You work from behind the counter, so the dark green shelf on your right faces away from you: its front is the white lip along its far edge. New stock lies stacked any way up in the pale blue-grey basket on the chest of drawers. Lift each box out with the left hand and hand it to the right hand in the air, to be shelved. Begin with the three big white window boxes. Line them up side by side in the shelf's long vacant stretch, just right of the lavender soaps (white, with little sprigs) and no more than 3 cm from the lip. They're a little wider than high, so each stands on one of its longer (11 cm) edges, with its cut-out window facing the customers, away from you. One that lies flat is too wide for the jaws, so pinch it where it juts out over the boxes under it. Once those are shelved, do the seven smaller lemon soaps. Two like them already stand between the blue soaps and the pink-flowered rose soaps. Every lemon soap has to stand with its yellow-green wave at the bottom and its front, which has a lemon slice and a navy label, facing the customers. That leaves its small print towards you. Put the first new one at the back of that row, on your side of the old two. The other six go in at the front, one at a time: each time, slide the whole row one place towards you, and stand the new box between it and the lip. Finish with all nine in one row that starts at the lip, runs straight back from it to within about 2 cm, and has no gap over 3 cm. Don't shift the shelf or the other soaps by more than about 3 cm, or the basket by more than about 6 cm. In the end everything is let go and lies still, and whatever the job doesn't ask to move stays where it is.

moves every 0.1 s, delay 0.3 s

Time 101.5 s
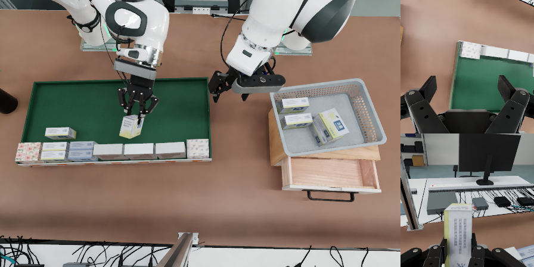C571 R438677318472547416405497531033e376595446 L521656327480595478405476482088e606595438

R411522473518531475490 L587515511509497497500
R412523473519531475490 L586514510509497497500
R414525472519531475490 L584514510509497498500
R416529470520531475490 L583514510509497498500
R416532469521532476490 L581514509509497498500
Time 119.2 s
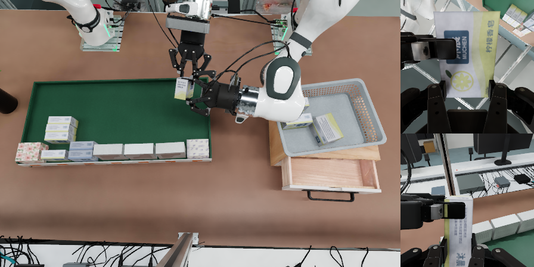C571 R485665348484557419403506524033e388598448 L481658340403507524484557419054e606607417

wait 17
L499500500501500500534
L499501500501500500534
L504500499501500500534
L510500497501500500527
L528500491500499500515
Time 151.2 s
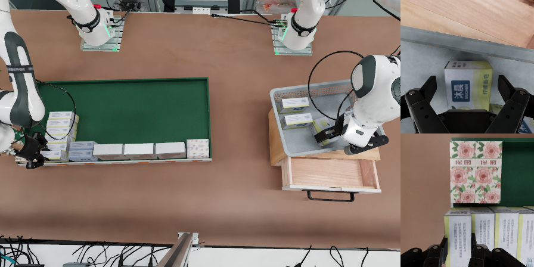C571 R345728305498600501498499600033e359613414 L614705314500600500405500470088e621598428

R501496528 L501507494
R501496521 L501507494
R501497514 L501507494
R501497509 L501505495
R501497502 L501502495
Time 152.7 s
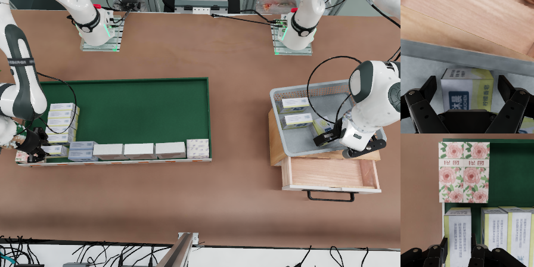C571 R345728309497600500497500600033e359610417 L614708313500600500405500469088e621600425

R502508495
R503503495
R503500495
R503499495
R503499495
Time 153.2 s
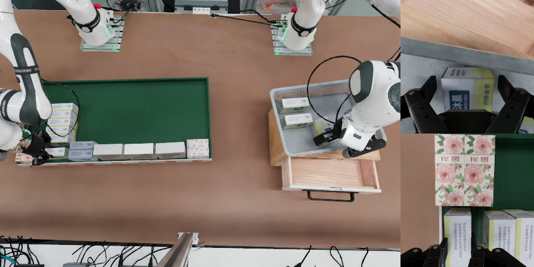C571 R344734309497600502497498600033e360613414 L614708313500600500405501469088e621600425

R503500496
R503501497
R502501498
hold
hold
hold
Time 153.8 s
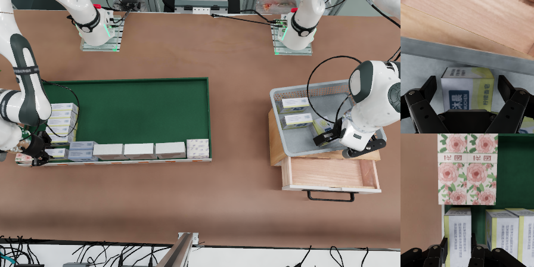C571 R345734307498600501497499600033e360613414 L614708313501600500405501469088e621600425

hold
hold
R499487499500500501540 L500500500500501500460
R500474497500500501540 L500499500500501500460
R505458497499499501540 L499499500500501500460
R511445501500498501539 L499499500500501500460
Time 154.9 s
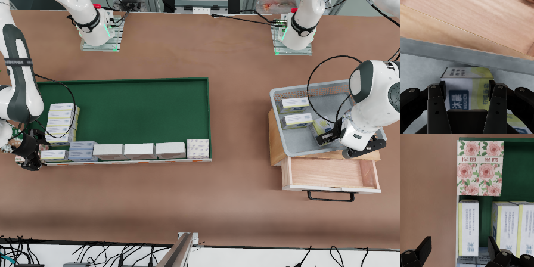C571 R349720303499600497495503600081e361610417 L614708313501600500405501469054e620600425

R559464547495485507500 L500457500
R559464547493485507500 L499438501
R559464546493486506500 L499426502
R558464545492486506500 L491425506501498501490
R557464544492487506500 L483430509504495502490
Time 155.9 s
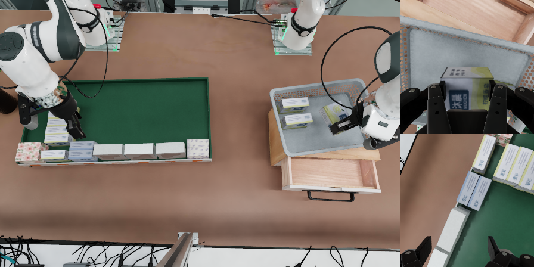C571 R396688320497598481458517589080e366594445 L611678316502600507407504463054e619598429

R553466537491487507500 L400503514528467510490
R553466537491487507500 L401502514529466510490
R552465537491488507500 L402498515529466510490
R551464536491488507500 L402494516529465510490
R551463534491488507500 L403491518529465509490
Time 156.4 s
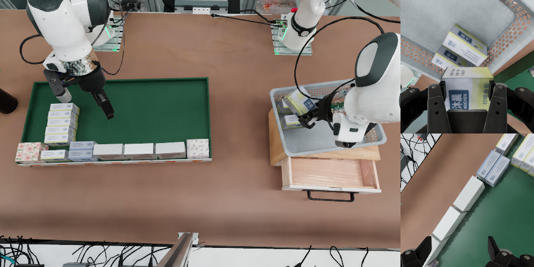C571 R422675330499595470440523577080e367591455 L579674327488593535427515434054e614605418

R552461531490488507500 L403489520529465509490
R552461529490488506500 L404488522529466509490
R553461527490488506500 L403488522529465509490
R553461527490489506500 L403490524529464509490
R551464523491489507500 L404491527530463509490
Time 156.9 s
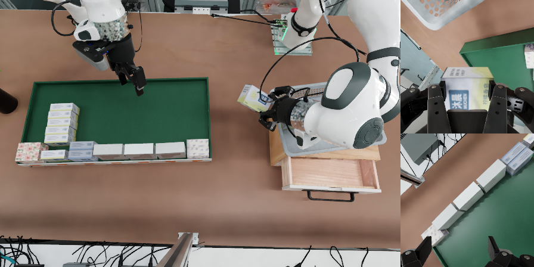C571 R446662342503592461425528560080e368590461 L544674336461574555458539418054e609614409

R550468520491490506500 L406491529531463509490
R544479510492492506500 L414489531529464507490
R538490502493493505500 L422488531528465506490
R526506491494496505500 L437488527524470504490
R517517484495498504500 L450488523520473503490
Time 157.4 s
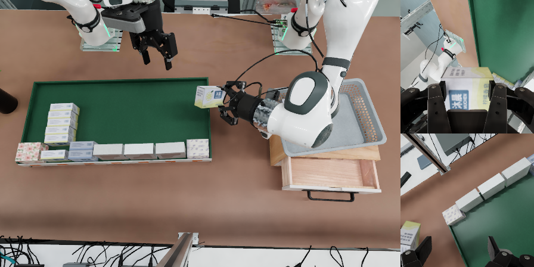C571 R468648353508588453415530543080e371590462 L506673343431548555486566426054e604614410

R510525479496500504500 L469490516515479502490
R506528477496501503500 L482490510511484502490
R503526477496501502500 L495491505507488501490
R501522478496502501500 L501491501505491501490
R500517481496502501500 L504491499503493501490
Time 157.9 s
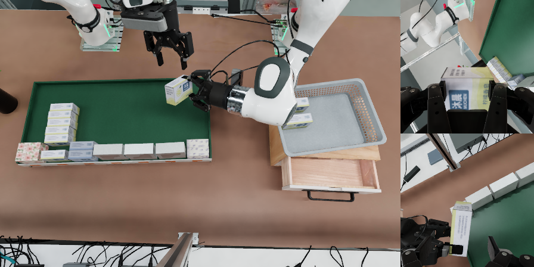C571 R477652351508587451411528536080e375591457 L481673352415532543502582443054e600609417

R499513485496502501500 L503490499503493501490
R499508489496502501500 L503490499502494502490
R499505492496502501500 L503490499502494502490
R498502494496502501500 L504492501502495501490
R498500495496502501500 L505495503501497500490
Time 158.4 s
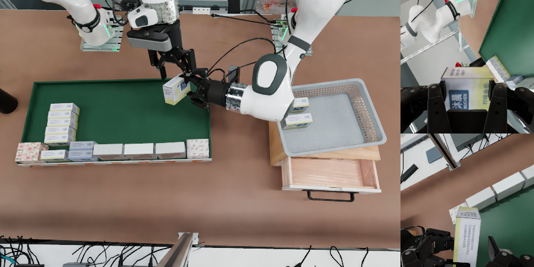C571 R478660346508587452411528536080e378593453 L480672353414531540505584446054e600608419

R497499495496503501500 L504498503
R497499495496503501500 L501500502
R497499495496503501500
R498500497497502501500 L498501499
L498501498
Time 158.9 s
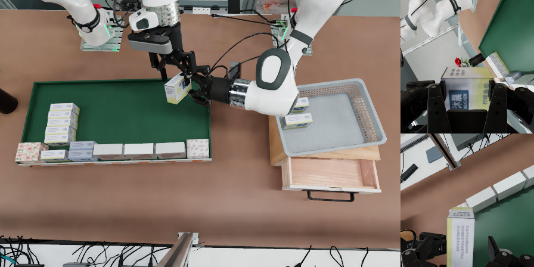C571 R478661345508587451411528536080e379593452 L481670353412530536507585448054e602605422

L498501497
R501501502 L498501497
L498501497
L498501497
L498501497
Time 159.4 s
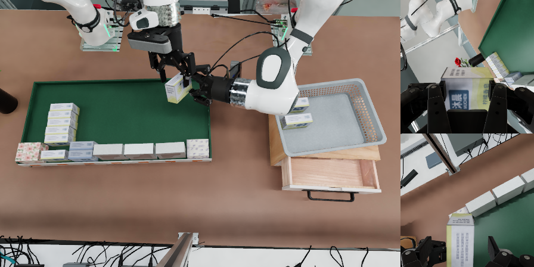C571 R478661344506586449412529537080e379593452 L482670353412530536507585448054e602605422

R498501500 L498501497
R498501500 L498501497
L498500497
L498500497
L498500498
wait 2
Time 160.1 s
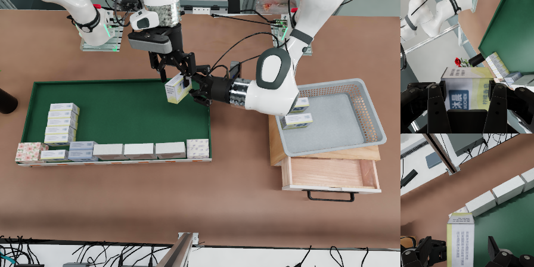C571 R478661344506586449412528537080e379593452 L481670353412529536507585448054e602605422

hold
hold
hold
hold
hold
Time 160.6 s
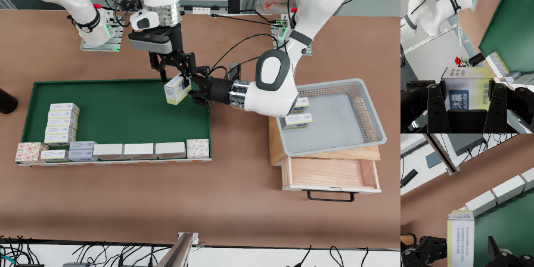C571 R478661344506586449412528537080e379593452 L481670352412529536507585448054e602606421

R498500501499500499460
R498500501499501498460
R497500501499501499460
R496500501500501499460
R497499501500501500460
R498498501500500499460
R500498501500500499466
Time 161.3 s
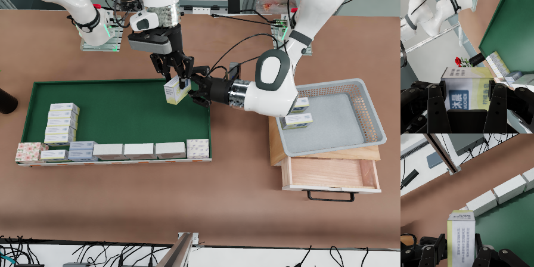C571 R478662344507585448412530537043e379593452 L481670352412529537507585448054e602606421

R500498501500500499466
R500498501500500499466
hold
hold
hold
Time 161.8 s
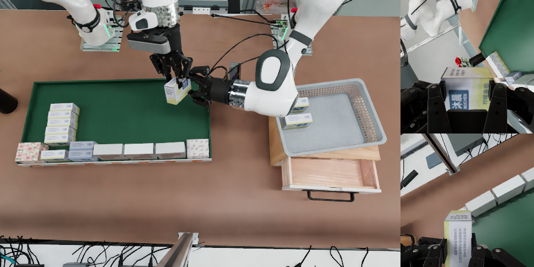C571 R477662344507585448412530537033e378593453 L481670352412529537506585448054e602606421

hold
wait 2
L502500500500500500530
L502500500500500500530
L506499499500500500530
L509498497500500500523
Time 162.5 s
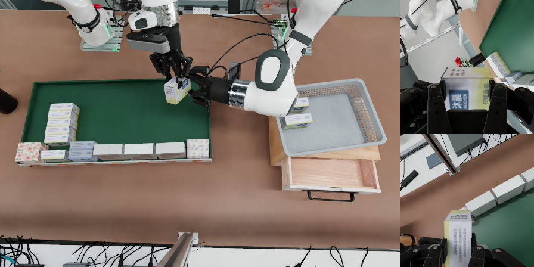C571 R477661344507585448412530537033e378593453 L481670353412529537506585448054e602606421

R493504499502502501490 L521497492499500498511
R488507497503503501490 L532495488498501496500
R471512490505507500490 L548495484494504490500
R455516485506510499490 L560495481492507485500
R436521478508514498490 L568499480488510478500
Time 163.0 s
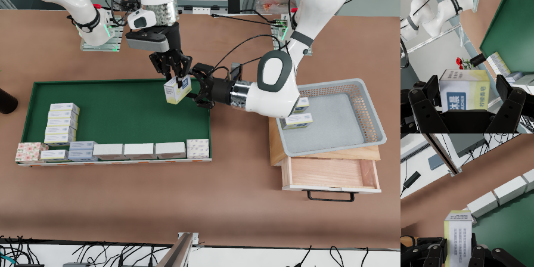C571 R477660343508585447413531537033e377593453 L483670352412529538506585448084e602606421

R423523474509516498490 L572503480485513472500
R418524472510517497490 L572507480483515468500
R418525472510517497490 L571509480482516466500
R420525473510516497490 L570511479481516465500
R422525474511515497490 L569512478481516465500
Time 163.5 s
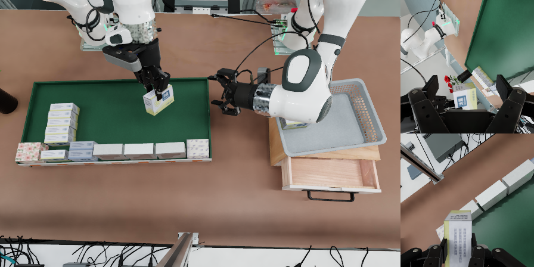C571 R458666335502588453421530553033e374592453 L507671346427554543517574435084e606604421

R423525474511515496490 L568512478481517465500
R423525473511515497490 L568512478481517465500
R424526472511516497490 L568512477481518465500
R426528471512515497490 L569512478480519466500
R428530468512515497490 L565510480482519468500
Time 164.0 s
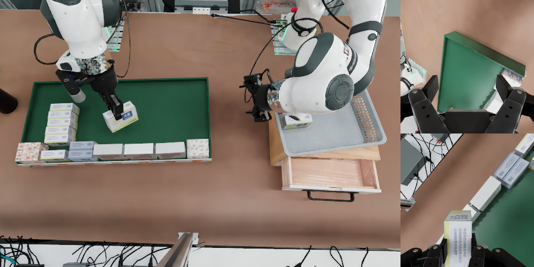C571 R425674323498593464439527574033e369592451 L536677339470588537527545415084e606604422

R429529464513515497490 L561508483483518471500
R430528461513515497490 L552507488486516476500
R430527458513515497490 L544508492488515481500
R430528457512515497490 L533506497491512487500
R430528456512515496490 L524504499493510491500
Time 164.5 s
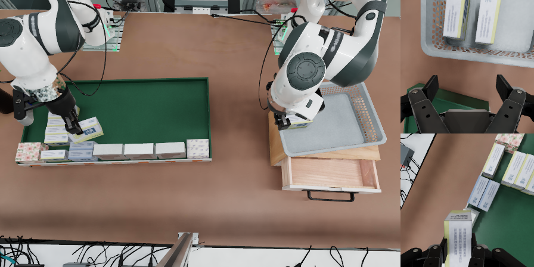C571 R393682314496597476460520589033e366594444 L561681330517597517522513403084e602603424

R433530457512514496490 L514502501495507495500
R435531458512514496490 L508500502496506497500
R444537461511512497490 L503500501497505499500
R452542464509509497490 L502500501498504500500
R467551470508506498490 L501500501498504500500
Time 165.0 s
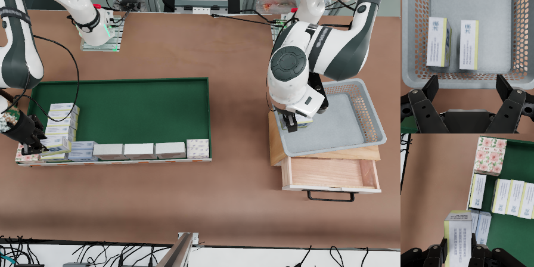C571 R363691303498599490484510598033e363602429 L571683328533594507514502401084e603601428

R478558476507504498490 L501500500498504500500
R491561483505501499490 L501500501498504500500
R499561488504499499490 L501499502
R504553490502497500490 L501499502
R506546493501497500490
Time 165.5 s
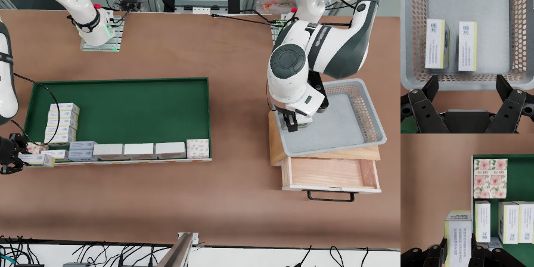C571 R344706294500600498499502600033e359614413 L572683327534594505512501401084e603600429

R506534494501497499490
R507525497501497499490
R507516498501496499490 L499501498
R507511499501496499490 L499501498
R507509499501496499490 L499501498
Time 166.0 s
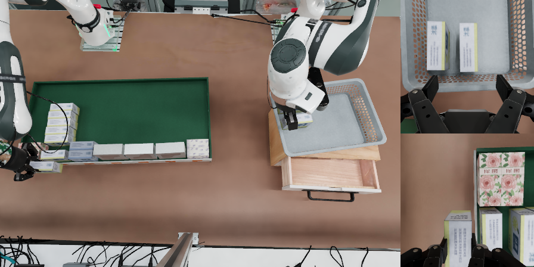C571 R342722292500600500501500600033e358621407 L572683328534594503510500400084e604599431

R507509500501497499490 L499501498
R507509500501497499490 L499501498
R507509500502497499490 L499501498
R507509500502497499490 L499501498
R505507500 L499501498
R503504499 L499501498
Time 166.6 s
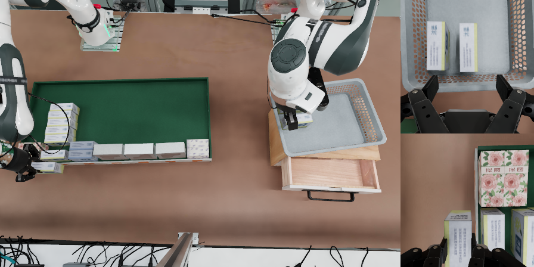C571 R343724292500600499500501600033e359622407 L572683328534594503510500400084e604599431

R501500498 L499501498
R500497497 L499501498
R500496498 L499501498
R499497499 L499501498
L499500498
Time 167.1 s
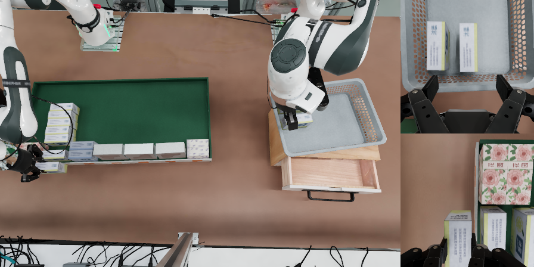C571 R344726292501600501497499600033e359624406 L572683328534594503510500400084e604599431

R498501501 L499500498
R498502501 L499499498
R498502501 L499499498
L499499499
hold
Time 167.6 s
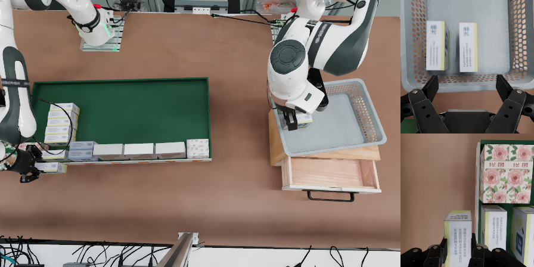C571 R345725291501600501497499600033e359624405 L572683328534594503510500400084e604599431

hold
hold
hold
R500500502 L500500501501499499466
R500500504 L500499501501499499466
R500501511 L501502501501499499466
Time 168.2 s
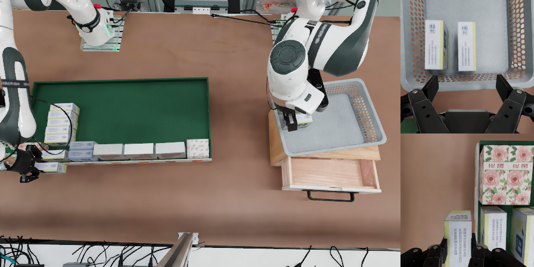C571 R344726292501600501497499600033e359624405 L572683328534594503510500400084e604599431

R499503519 L502505501500499500482
R499503528 L505514502
R499501537 L509521502
R500498544 L512530502
R501495548 L515536503
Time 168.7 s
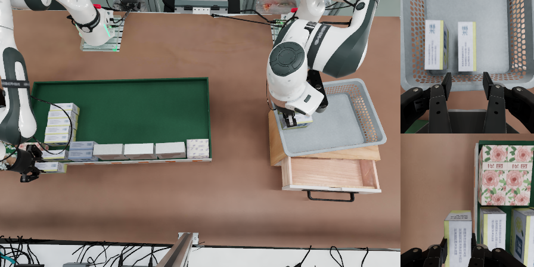C571 R344727293501600502498498600033e359623406 L572684328534594504510500401050e603600430

R502494550 L516537504
R503494552 L516534505
R503495552 L513527506
R503496551 L511521506
R502497545 L509514506
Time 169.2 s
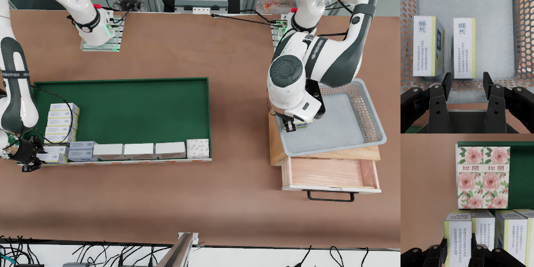C571 R342728302501600502499498600033e359616412 L575693327534594505510501401050e603601428

R502498540 L507510505
R502498531 L506506505
R502498524 L505504505
R501499517500498502490 L505503504
R501499513500498502490 L505503504
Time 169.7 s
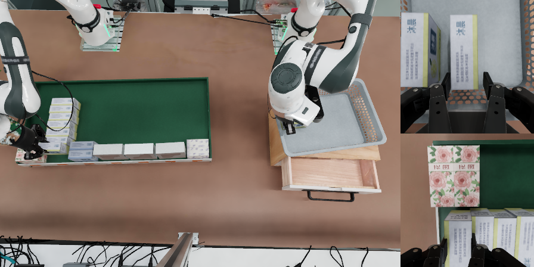C571 R343727313502600501499499600033e359608419 L577700327534594505510502400050e604601428

R501499505500498502490 L505503504
R501499499500498502490 L504502505
R502499491500498502490 L503500506
R502499484500498502490 L502497505
R502503481500498502490 L502495505
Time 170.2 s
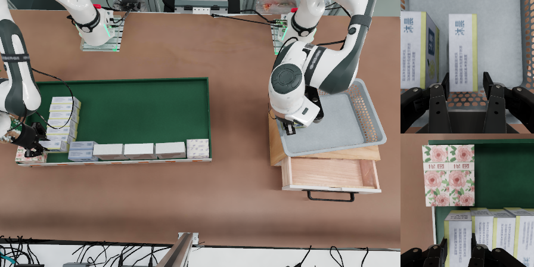C571 R343727314502600501499499600033e359608420 L578701327534594504510501401050e604601428

R501507481 L501494503
R501514486 L501496502
R501520491
R502521495
R502520497 L499503499
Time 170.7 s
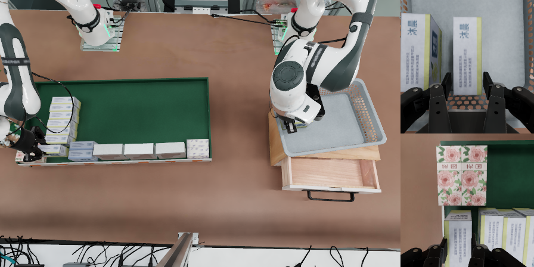C571 R343726309501600499498501600033e360610418 L579700328534594504511500401050e605600429

R502515497 L499503498
R502510497 L499502498
R502505497 L499502498
R503502497 L499501498
R503500497 L499501498
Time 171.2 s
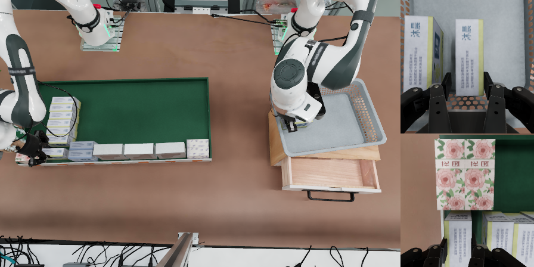C571 R343733308501600501498499600033e360613414 L579700329534594504511500401050e605599430

R503500497 L499501498
R503501498 L499501498
R503501499 L499501498
R502501500 L499501498
L499501498
